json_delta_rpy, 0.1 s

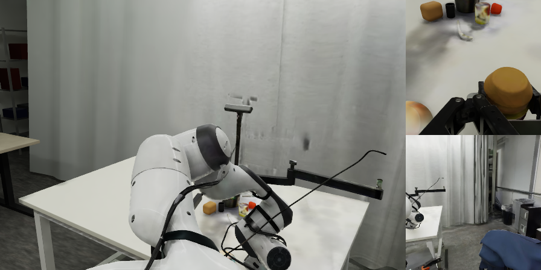R 746 -130 48, 89 17 -42, 19 -98 0, 49. Camera -395 -135 753, 95 18 -25, 18 -98 0

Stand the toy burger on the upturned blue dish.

{"arm": {"position": {"x": -0.4, "y": -0.1, "z": -0.1}, "grip": 0.11}}
